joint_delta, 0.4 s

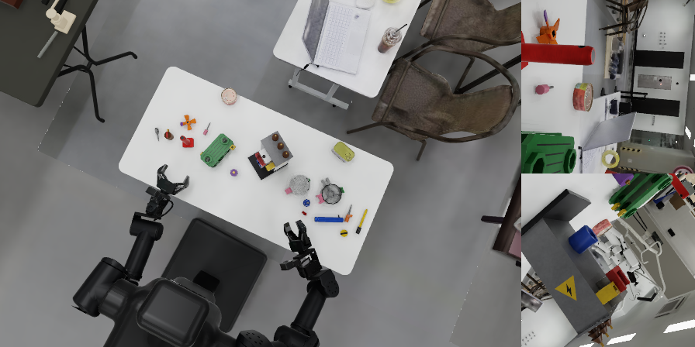R joints 0 -34 11 -58 36 -66 -7, 404 -234 110, 69 73 2, 40 -41 82, 74. L joints 27 1 13 -92 10 -18 -16, 396 320 79, 100 -2 -9, -1 -100 7, 107. Camera 423 -72 1383, 9 4 -100, 45 -89 0

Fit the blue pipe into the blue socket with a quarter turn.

R398460515552799446267490
